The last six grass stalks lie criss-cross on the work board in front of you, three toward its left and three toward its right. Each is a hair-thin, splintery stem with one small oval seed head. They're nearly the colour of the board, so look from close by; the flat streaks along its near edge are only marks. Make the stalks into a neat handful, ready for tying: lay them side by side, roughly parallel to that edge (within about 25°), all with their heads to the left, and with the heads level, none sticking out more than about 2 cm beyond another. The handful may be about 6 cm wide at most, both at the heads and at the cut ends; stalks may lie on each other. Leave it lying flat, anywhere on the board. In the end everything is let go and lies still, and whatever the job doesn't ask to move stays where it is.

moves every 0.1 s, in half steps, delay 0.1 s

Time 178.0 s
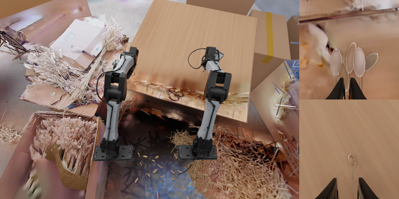C562 R613728444547571552572503431024 L458731423465591521544496590008

L500502496
hold
hold
hold
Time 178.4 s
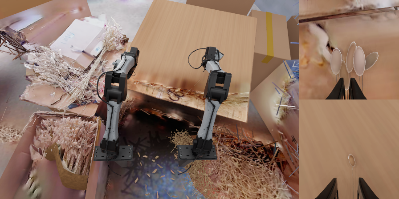C562 R613728444547571552572503431024 L459732423464591521544496590008

hold
L500504500
L500508500498500500500
L500510500
L500514498496500500500
L500514500
L500514500
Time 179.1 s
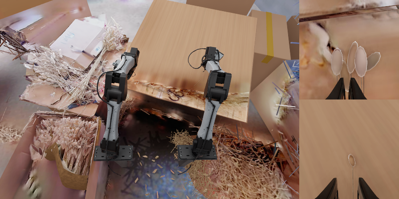C562 R613728444547571552572503431024 L459733422464591520544498590008

L500512500496500500500
L500510500
L500512500
L500508502
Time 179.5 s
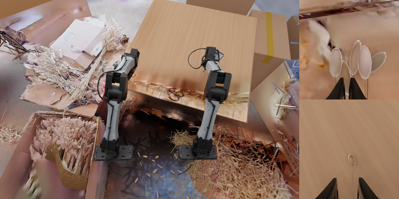C562 R613728444547571552572503431024 L458735422463591518544499590008

L500508502498500500500
L500510500
L500514500
L500500500
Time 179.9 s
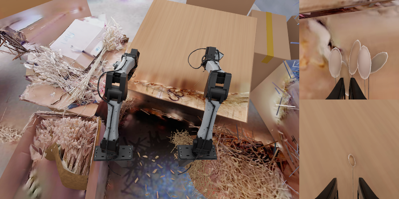C562 R613728444547571552572503431024 L458735422463591518544499590008

hold
hold
hold
L500500500500500500495
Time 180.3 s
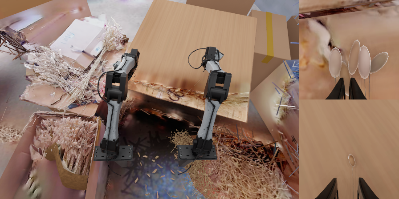C562 R613728444547571552572503431024 L458735422463591518544500590008

L500500500500500500495
L500500500500500500495
L500500500500500500495
L500502500500500500495
L500502500500500500508
hold
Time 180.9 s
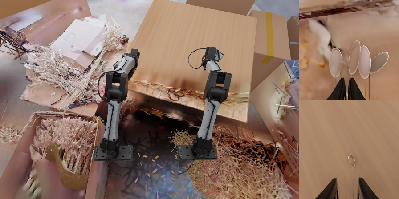C562 R613728444547571552572503431024 L458735422463591518544500590006

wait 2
L496500502502500502500
L492498503502500504500
L488498505
L485498507
L483498509
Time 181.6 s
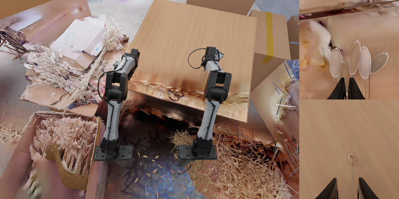C562 R613728444547571552572503431024 L458735422462591518544500590006

L485498509
L485498511504500502500
L483498513
L481498513
L481498511
L481498511
L481500511
L481500511
L483500511
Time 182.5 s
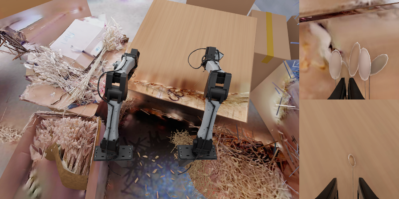C562 R613728444547571552572503431024 L458734422462590519544500590005

L485500509
L487500509
L487502507
L489502507
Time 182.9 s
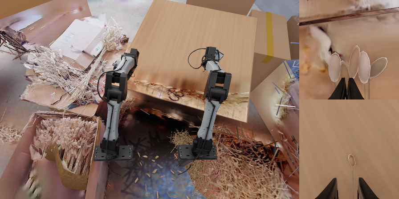C562 R613728444547571552572503431024 L457734422461590519544500590005

L489502507
L489502507
L489502507
L489502507
L489502507
L492502505
L494502504
hold
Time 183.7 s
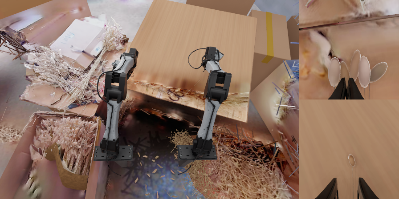C562 R613728444547571552572503431024 L456734423461590519544499590005

hold
hold
hold
L502490500500502500514
L502476502500502500505
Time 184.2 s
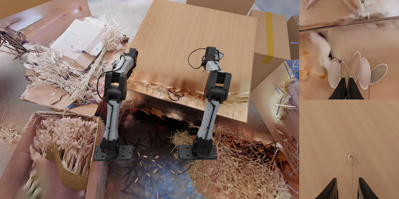C562 R613728444547571552572503431024 L455734423461590519544500590010

L504446506508502499500
L505416512516500497495
L507384511524502496500
L507348515536502495500
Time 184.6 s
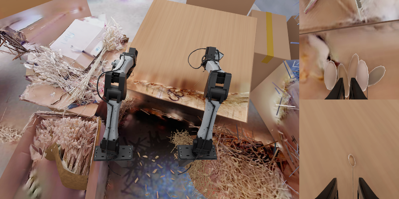C562 R613728444547571552572503431024 L455733424461590520544499590009

L501326488533512492500
L493326459525522492500
L485350427513534493500
L484374411502542494500
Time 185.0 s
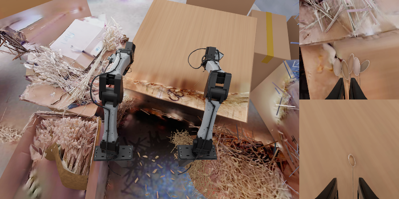C562 R613728444547571552572503431024 L452712419464588532550489586009

L489390401496550494500
L493394399496554494500
L493396393494558494500
L494398387494558494500
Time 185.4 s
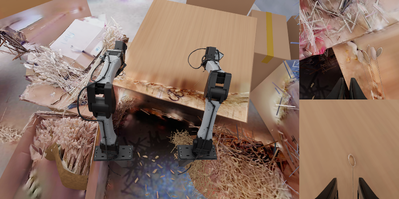C562 R613728444547571552572503431024 L447698405472589535566491574009

L494400385496560496500
L496406381494560496500
L500416388494558496500
L503424396496554496500
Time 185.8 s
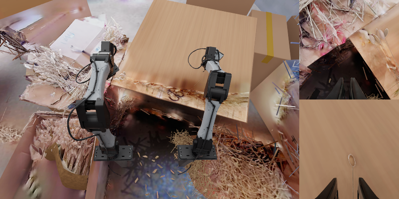C562 R613728444547571552572503431024 L442684390481590538582493557009

L508440408496548496500
L514448421498542496500
L516456437498534494500
L518460449502530494500
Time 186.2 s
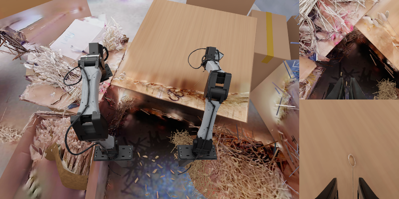C562 R613728444547571552572503431024 L440678379488592537591495542009

L519462461506522494500
L518458469510518495500
L520460477512514495500
L519464485511510493500
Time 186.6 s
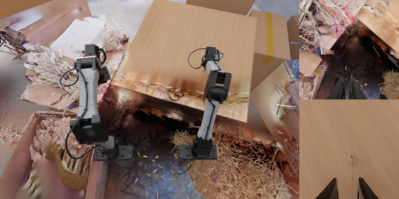C562 R613728444547571552572503431024 L440677375491593535593496536009

L519466489513508493500
L519466491513506493500
L517468493512506495500
L517468493512504495500
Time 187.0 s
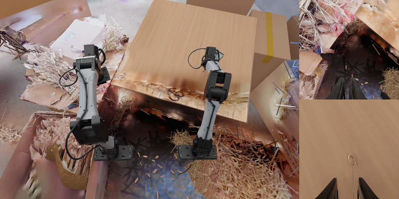C562 R613728444547571552572503431024 L440677374492593535594496534009

L517468493512504495500
L517468493512504495500
L519468493512504495500
L519468493512504495500
L519468493513504493500
L518468495515504493500
L518468495515504493500
L516468495514504495500
L516468495514504495500
L516468495514504495500
L516468495514504495500
L516468495514504495500
L514470495512504495500
L512478499508504497500
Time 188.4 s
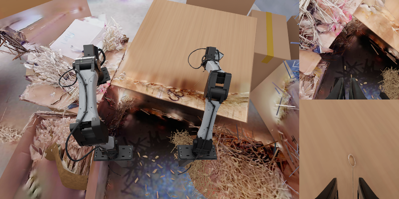C562 R613728444547571552572503431024 L441674373493592538594493533009

L508488503
L506498504
L506500502
L506500502
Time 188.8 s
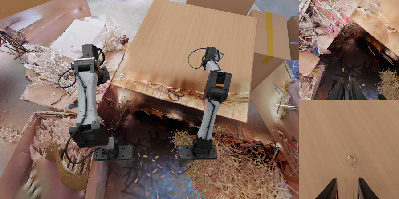C562 R613728444547571552572503431024 L442673373494592540594492533009

L504500502
R500506498
R500510494498502500500 L504500502
R501514492 L504500502
R501520490496502502500 L504500502
R501524488496504502500 L504500502
R501524490 L504500502
R501528490494504502500 L504500502
R501532490494502502500 L504500502
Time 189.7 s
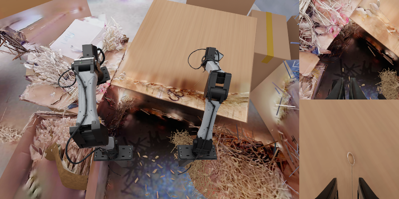C562 R613729443547572551572503431024 L442672373494591540594492533009

R501532490494502502500
R501538490492502501500
R501544488492502501500 L500504500
R501548488490502501500 L500504500
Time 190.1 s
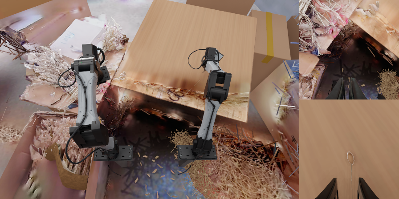C562 R613729443547572551572502431024 L442672374494591540594492532009

R501548488490502501500 L500504500
R501548488490502501500 L502504500
R501544488492502501500 L500504500
R501544488492502501500 L500504500
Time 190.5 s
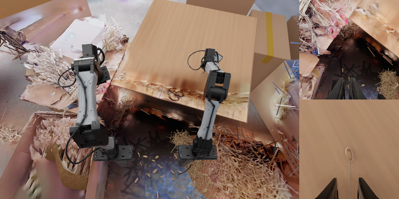C562 R613733442546573549572501431024 L442672374494591540594492532009

R501544488492502501500 L500504500
R501546486490502501500 L500504500
R501548486490502501500 L500504500
R501548486490502501500 L500504500
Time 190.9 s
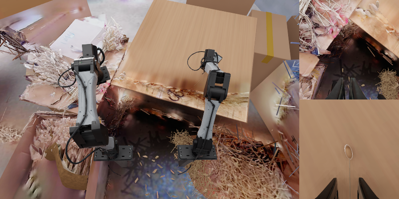C562 R613735442546574548572500431024 L442672374494591540594492532009

R501546486490502501500 L500504500
R501546486490502501500 L500504500
R501548486490502501500 L500504500
R501550484490502501500
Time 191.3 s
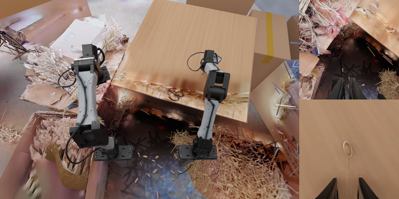C562 R613736442546575548572500430024 L442672373494591540594492532009

R499556482488502503500
R500500500500500500500
hold
hold
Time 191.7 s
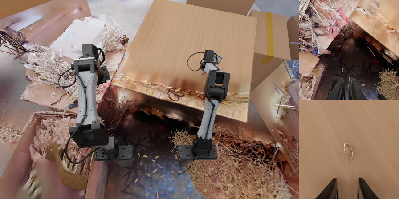C562 R613736442547574548572500430024 L442672373494591540594492532009

hold
R500502500500500500493
R500502498500500500493
R500502500500500500487
R500502498500500500489
R500502498500500500492
